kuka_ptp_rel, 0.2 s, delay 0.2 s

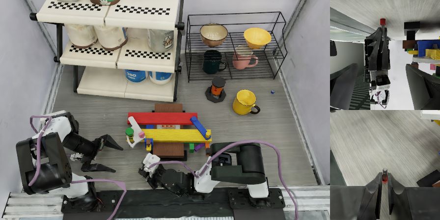R joints 85 112 32 63 26 6, 106 117 36, 51 82 -26, 85 -52 1, 8. L joints 16 82 40 -74 37 -50, 132 212 98, -17 -68 -71, 97 -25 1, 80. Camera -193 21 953, 53 0 -85, -2 -100 -1

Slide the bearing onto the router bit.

R: PTP_REL {A1 -0.06, A2 0.10, A3 0.05, A4 0.34, A5 -0.44, A6 0.00}
R: GRIP(32.0)
L: GRIP(79.9)
